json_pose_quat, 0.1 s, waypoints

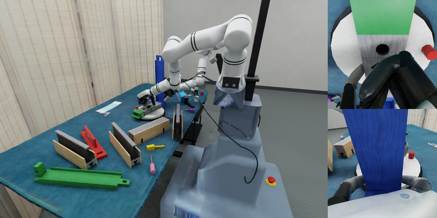R 441 -124 69, 16 94 -31, 98 -19 -8, 64, tips -4 83 135, -14 137 153, -15 87 76, -34 79 72, -51 80 66. L 477 -9 45, -7 -24 -97, 96 -28 0, 64, tips 4 81 135, 19 138 152, 21 87 84, 37 78 73, 54 80 67. Camera 1 906 486, 34 -85 -40, -93 -37 -1
{"right": {"position": [0.441, -0.124, 0.069], "rotation": [0.398, -0.639, -0.494, -0.434], "gripper": 0.064, "thumb": [-0.004, 0.083, 0.135], "index": [-0.014, 0.137, 0.153], "middle": [-0.015, 0.087, 0.076], "ring": [-0.034, 0.079, 0.072], "little": [-0.051, 0.080, 0.066]}, "left": {"position": [0.477, -0.009, 0.045], "rotation": [0.076, 0.794, 0.594, -0.103], "gripper": 0.064, "thumb": [0.004, 0.081, 0.135], "index": [0.019, 0.138, 0.152], "middle": [0.021, 0.087, 0.084], "ring": [0.037, 0.078, 0.073], "little": [0.054, 0.080, 0.067]}}

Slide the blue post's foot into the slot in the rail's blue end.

{"right": {"position": [0.439, -0.124, 0.070], "rotation": [0.403, -0.637, -0.496, -0.431], "gripper": 0.070, "thumb": [-0.004, 0.084, 0.135], "index": [-0.014, 0.136, 0.153]}, "left": {"position": [0.477, -0.008, 0.044], "rotation": [0.075, 0.794, 0.594, -0.103], "gripper": 0.019, "thumb": [0.005, 0.081, 0.136], "index": [0.019, 0.137, 0.152], "ring": [0.037, 0.078, 0.072]}}
